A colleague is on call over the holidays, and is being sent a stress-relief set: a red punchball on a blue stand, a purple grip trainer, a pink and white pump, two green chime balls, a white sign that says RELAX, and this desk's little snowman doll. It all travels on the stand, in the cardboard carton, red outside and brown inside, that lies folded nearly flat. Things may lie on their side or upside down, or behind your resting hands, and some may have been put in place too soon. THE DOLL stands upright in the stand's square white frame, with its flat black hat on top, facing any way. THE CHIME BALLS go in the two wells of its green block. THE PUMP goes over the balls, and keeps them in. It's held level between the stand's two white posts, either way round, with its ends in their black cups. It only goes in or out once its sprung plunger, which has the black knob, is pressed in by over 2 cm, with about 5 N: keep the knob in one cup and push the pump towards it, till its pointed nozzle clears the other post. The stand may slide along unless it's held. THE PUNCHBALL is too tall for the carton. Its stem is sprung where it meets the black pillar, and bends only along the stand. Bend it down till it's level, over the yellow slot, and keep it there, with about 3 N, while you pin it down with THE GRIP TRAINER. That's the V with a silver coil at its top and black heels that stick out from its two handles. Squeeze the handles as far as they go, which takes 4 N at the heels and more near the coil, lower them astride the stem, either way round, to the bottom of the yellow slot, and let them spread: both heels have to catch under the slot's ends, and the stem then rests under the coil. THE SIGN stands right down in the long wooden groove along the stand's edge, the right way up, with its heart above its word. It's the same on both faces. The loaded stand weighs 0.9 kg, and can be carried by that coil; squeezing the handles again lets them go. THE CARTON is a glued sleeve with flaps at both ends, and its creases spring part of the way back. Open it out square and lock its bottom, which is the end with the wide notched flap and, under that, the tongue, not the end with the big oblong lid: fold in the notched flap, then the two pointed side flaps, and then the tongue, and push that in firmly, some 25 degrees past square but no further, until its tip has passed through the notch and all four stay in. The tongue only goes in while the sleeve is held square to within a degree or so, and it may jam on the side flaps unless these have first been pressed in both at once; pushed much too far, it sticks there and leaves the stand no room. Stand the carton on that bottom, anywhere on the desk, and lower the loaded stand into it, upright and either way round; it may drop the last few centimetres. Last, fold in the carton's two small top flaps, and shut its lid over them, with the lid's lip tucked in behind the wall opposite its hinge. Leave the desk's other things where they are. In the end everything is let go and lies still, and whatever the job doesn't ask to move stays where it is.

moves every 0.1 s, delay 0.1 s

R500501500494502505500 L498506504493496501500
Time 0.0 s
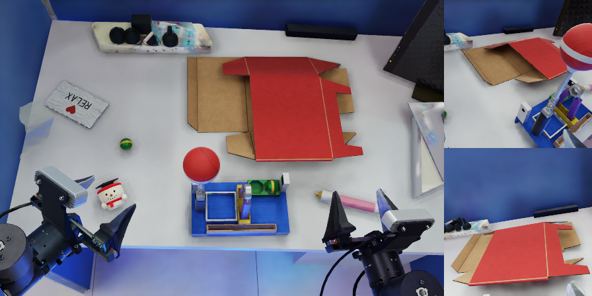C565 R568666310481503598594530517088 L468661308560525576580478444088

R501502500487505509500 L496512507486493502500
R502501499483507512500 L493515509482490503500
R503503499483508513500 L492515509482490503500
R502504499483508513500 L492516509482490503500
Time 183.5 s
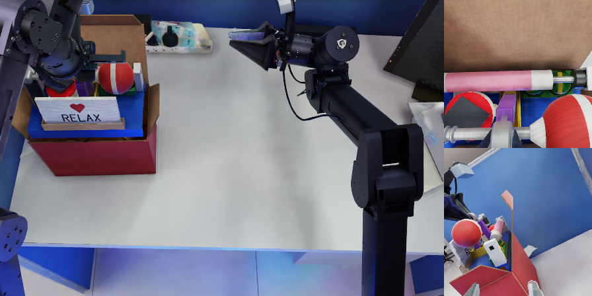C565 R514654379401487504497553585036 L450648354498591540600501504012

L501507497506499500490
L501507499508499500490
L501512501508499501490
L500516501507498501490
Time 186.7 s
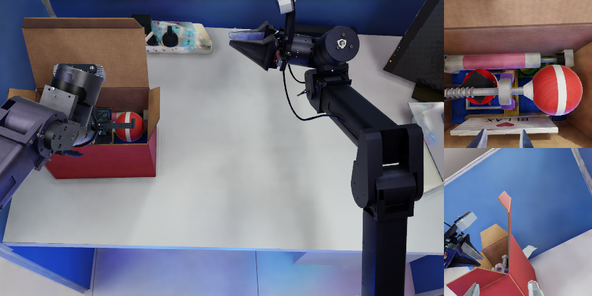C565 R514654379401487504497553585036 L451673342498587550600500504025

hold
hold
hold
hold
hold
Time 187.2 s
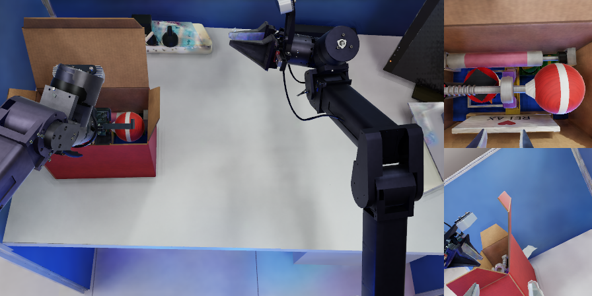C565 R514654379401487504497553585036 L451673342497587550600500504025

hold
R489500500500499499500 L486493501498499502524
R478500499500498498500 L473485501496499504524
R470500498500498497500 L466482501495500506512
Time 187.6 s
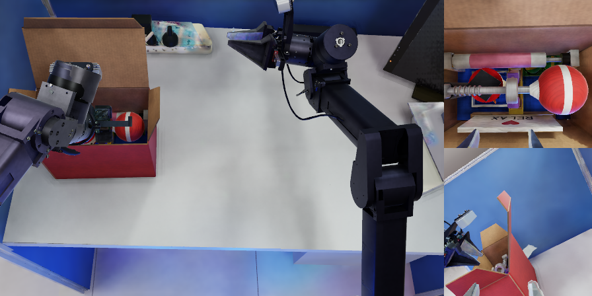C565 R512654379401488504497554584036 L448671343496587549600502506042

R480500499 L480490498495501504500
R483498501501500498495 L480491498495502504524
R478497500501499498495 L474487499494501504524
R474499500501499498500 L467483500494501505512
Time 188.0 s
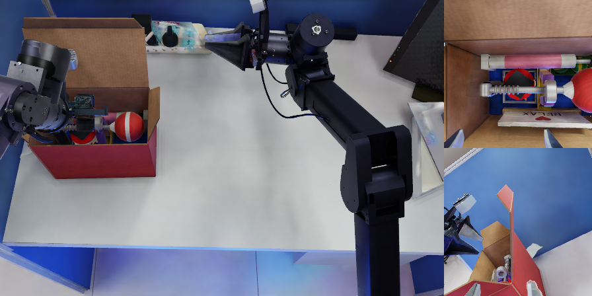C565 R502653378400492501496554584032 L436664344489589544599509507071

R481502499 L480491498495502503500
R476505499500498497500 L482498497495502503516
R469505500499497496500 L478500499494501503516
R475505502499498497500 L479500500496501503508
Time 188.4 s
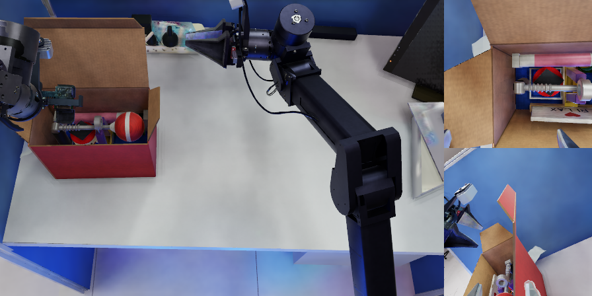C565 R492652378400495498495554584032 L426660344485591539599514507086

R472507499499498497495 L491512499498502501500
R466506499500498496495 L499523499
R474505500500499497500 L501519501
R478506499 L516505503503501496500
